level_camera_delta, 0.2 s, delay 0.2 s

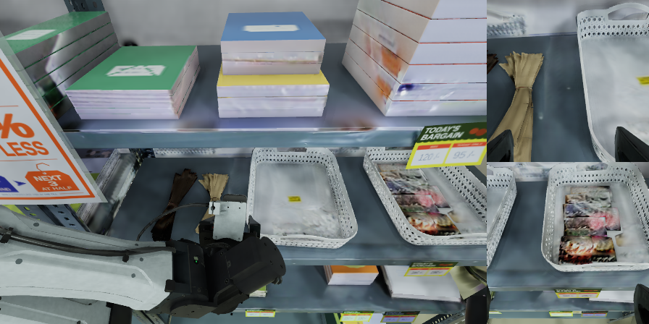R 431 328 186, -1 54 84, 100 4 -1, 98. L -30 436 294, 6 36 93, 100 1 -7, 69. Camera 557, -1 67 74, 100 2 0

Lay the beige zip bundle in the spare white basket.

R500500500 L463530545485499503501
